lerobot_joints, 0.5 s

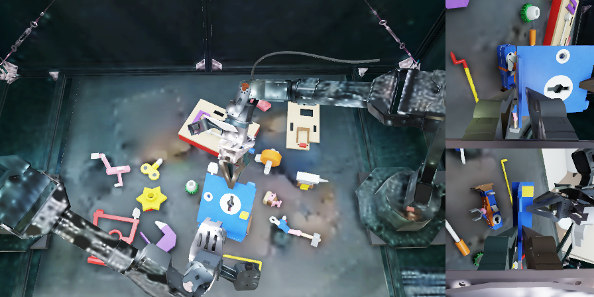R joints -24 16 8 48 78 -14, 13 -50 153, -70 20 -68, -61 33 72, 5. L joints -28 34 -6 52 72 -30, -83 -24 96, 66 -35 -66, 65 -17 74, 14. Camera -313 -21 961, 45 -1 -89, -1 -100 1
{"right_j1.pos": -23.9, "right_j2.pos": 16.3, "right_j3.pos": 8.0, "right_j4.pos": 48.4, "right_j5.pos": 78.1, "right_j6.pos": -13.9, "right_grip.pos": 9, "left_j1.pos": -28.1, "left_j2.pos": 33.7, "left_j3.pos": -6.2, "left_j4.pos": 51.6, "left_j5.pos": 72.1, "left_j6.pos": -30.4, "left_grip.pos": 26}

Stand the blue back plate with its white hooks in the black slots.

{"right_j1.pos": -25.1, "right_j2.pos": 16.6, "right_j3.pos": 1.9, "right_j4.pos": 42.6, "right_j5.pos": 82.1, "right_j6.pos": -11.6, "right_grip.pos": 0, "left_j1.pos": -31.2, "left_j2.pos": 31.8, "left_j3.pos": -7.6, "left_j4.pos": 50.0, "left_j5.pos": 76.5, "left_j6.pos": -29.4, "left_grip.pos": 26}
